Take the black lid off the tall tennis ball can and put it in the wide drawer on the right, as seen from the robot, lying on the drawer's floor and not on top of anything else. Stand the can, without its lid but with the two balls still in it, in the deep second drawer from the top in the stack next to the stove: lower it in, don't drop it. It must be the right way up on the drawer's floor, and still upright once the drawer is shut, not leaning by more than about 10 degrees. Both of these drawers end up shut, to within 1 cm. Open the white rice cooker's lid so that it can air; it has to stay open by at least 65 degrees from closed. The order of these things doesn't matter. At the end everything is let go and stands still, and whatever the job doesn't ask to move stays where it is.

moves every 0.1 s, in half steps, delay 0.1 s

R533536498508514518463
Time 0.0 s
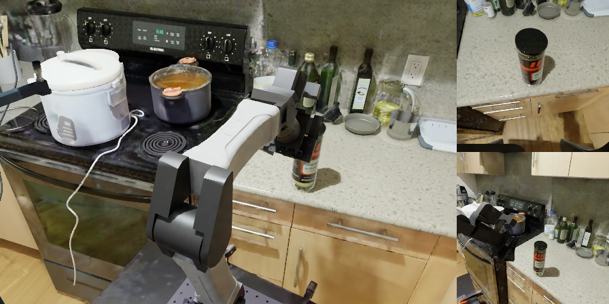C536 R534627421535567566589498455073

R567572498519528535463
R587616491519536555477
R573656488515534570500
R565664493518530576505
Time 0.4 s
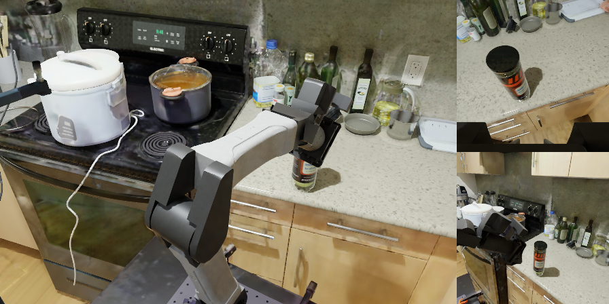C536 R549632422540560569580514441034

R558656495521530577500
R558648495526532577500
R555646496528534577500
R554648493527534579500
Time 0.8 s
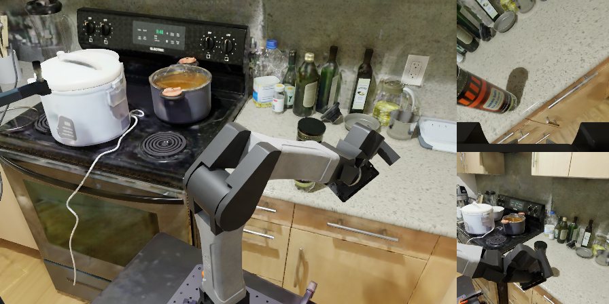C536 R567651422537561570558544432036

R552648492528536582500
R554642493529536580500
R563628499532538577500
R561610513531536568500
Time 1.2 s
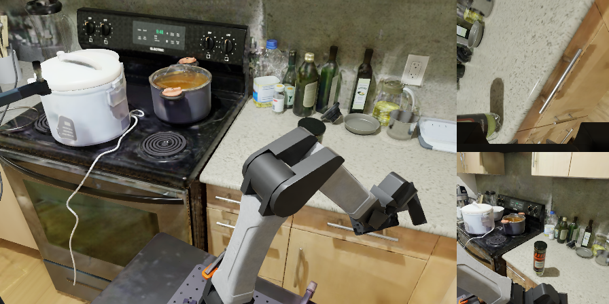C536 R580674420531562572523569431036

R555600524530534561500
R534598539524524548500
R522600547520516538500
R511602554516510532500
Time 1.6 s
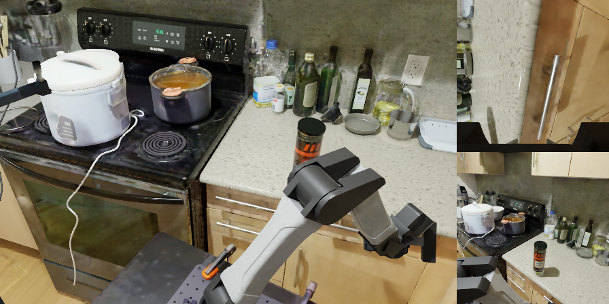C536 R593690425531557577494581442036

R505604560513508528500
R489578545508504523500
R480554524503502520500
R483532506501502515500
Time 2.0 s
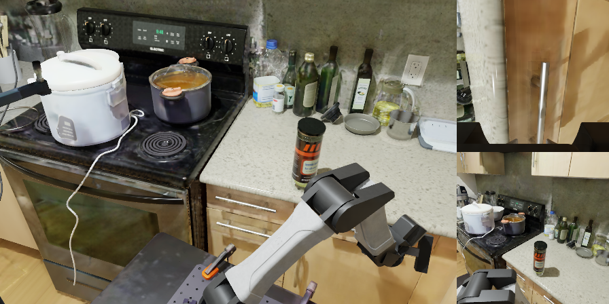C536 R596699433529554579487584447036

R489526500500502511500
R486530497498500510500
R484532496498500510500
R486530497497500507500
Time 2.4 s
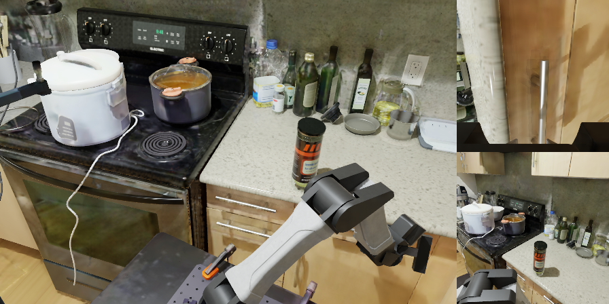C536 R596699434529554579485584448036

R488524498498498506500
R492512499
R494504500
R496500500
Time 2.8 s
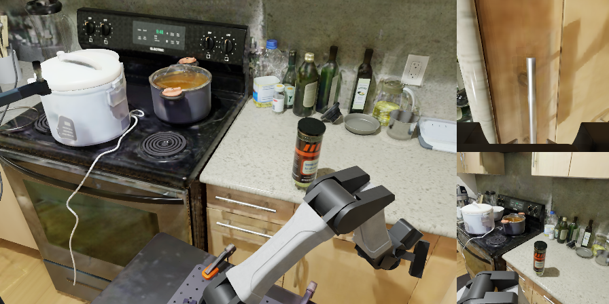C536 R594702433527556578482583447036

hold
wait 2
R502510511
R506518524
R509524531
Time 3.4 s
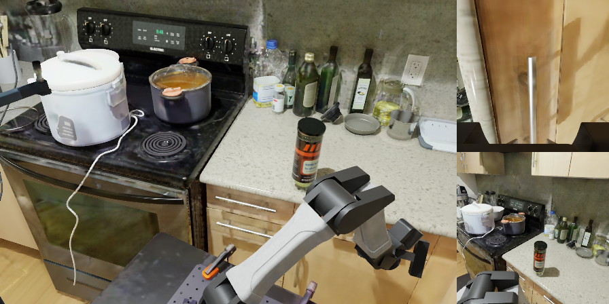C536 R594703434527555579483583447036

R510522530
R512516524
R515508512500506500500
R515508510498506499500
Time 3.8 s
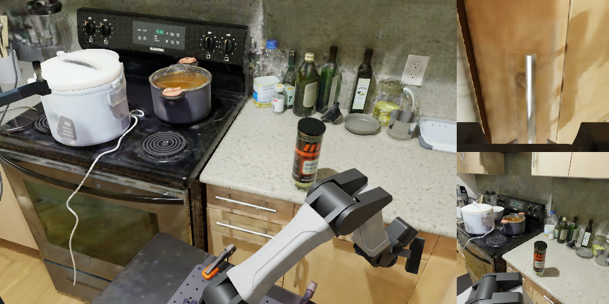C536 R594706439525555580484583447036

R517510511498506499500
R518512514498506499500
R516512515498506499500
R514514514497506501500
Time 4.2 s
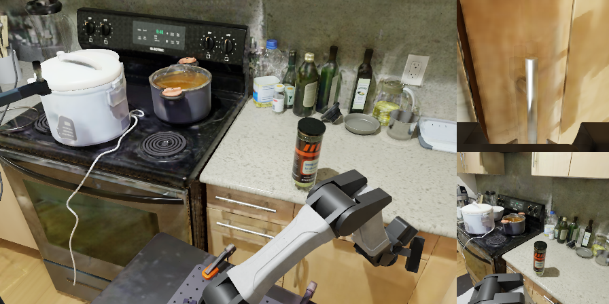C536 R595707440525555580484584448036

R513510510497506501500
R511506504498506499500
R510504502498506499500
R511504500498506499500
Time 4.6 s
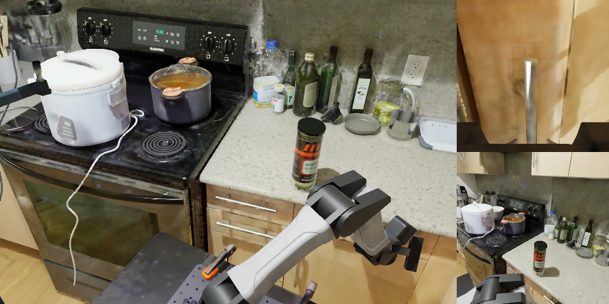C536 R595708442525555580484584448036

R511504500498506499500
R511504500498506499500
R510502502
R506500500
R504498501
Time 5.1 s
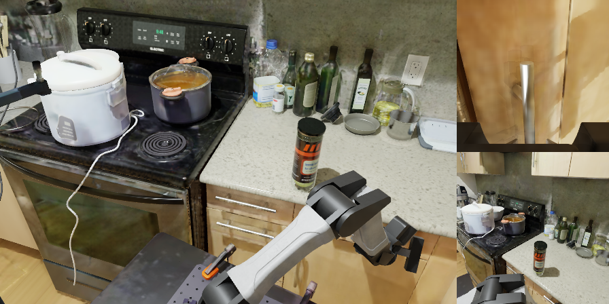C536 R596709442526556579482583447036

hold
hold
hold
R500498500500500500464
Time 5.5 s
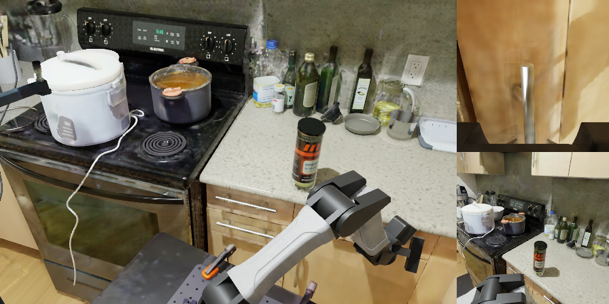C536 R597709442527556578482583447036

R500498500500500500464
R500498500500500500479
R501502498498500499491
R501502498498500499491
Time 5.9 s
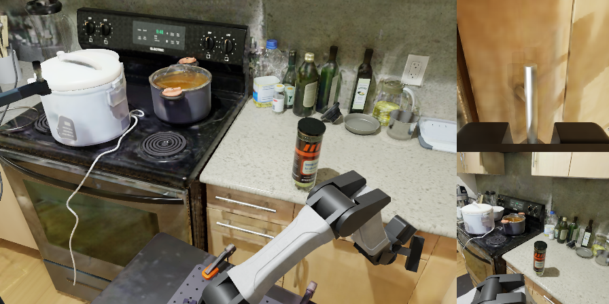C536 R597709442527555579483583447010

R501502498497502501491
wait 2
R492502476
R484502453495502502491
R473504427490502505491
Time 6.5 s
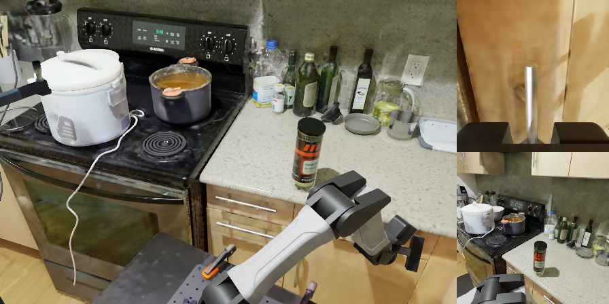C536 R597709442527555579484584447010

R461504407486500509491
R456502393480498512491
R454502388477496515491
R461502407482496512491
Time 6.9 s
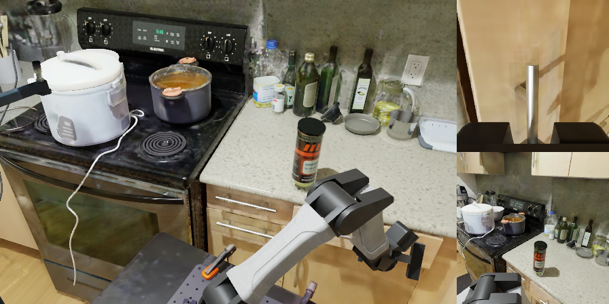C536 R593709432527561574482579441010

R463500408481498510491
R460502405479500511491
R464500411479500509491
R462500404476500512491
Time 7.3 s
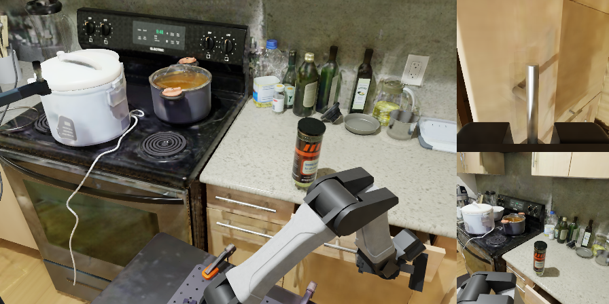C536 R589709418523571567479571432010

R459500400472500513491
R465500413475502510491
R464500411475502510491
R465500413475502510491
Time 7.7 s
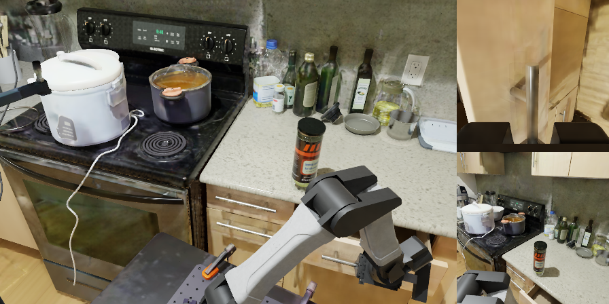C536 R585710409519578559477562425009

R465500413473502509491
R471500431480502507491
R473498436483502506491
R473498442483502506491
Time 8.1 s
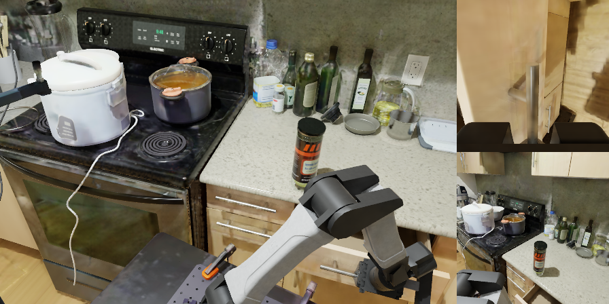C536 R582710401516584552475554420009

R473498442483502506491
R474498440483502506491
R474498445485502505491
R475498447485502505491
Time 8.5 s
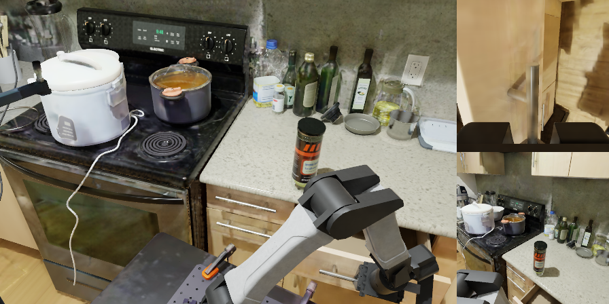C536 R581710397514587548474550417009

R475498447485502505491
R475498447483502504491
R477498450485502505491
R479498455488502504491
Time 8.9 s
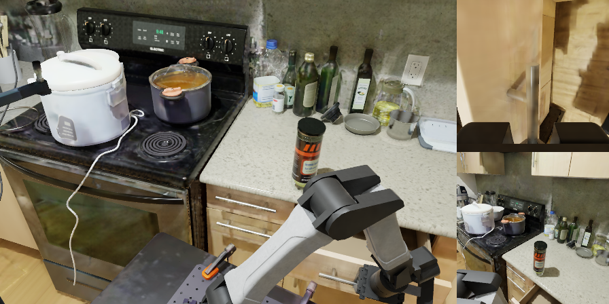C536 R580710394513588545474547416009

R479498460489502502491
R480498462490502503491
R480498464490502503491
R481498465490502503491
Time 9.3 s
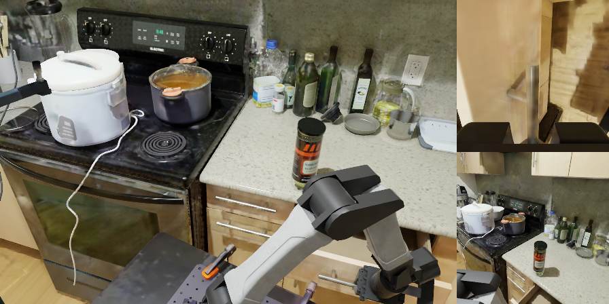C536 R580710393513589544474546415009

R481498465490502503491
R484498470492502503491
R485498477495502502491
R489498485
